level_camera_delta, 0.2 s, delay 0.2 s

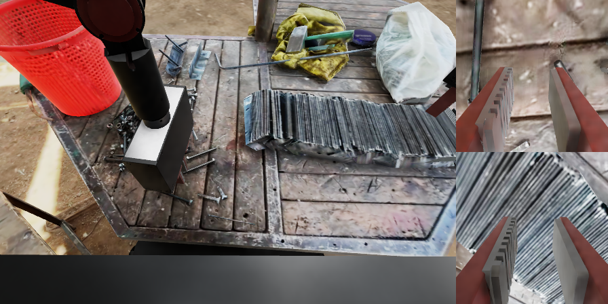R 382 277 283, -1 100 1, -83 0 -56, 20. L -92 378 199, 1 100 1, 15 -1 99, 19. Base. Head 0 57. Camera 417, 0 84 55, 100 -1 0

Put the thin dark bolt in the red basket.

R500500500500500500498 L492509464499523501501 B500500500 E500500
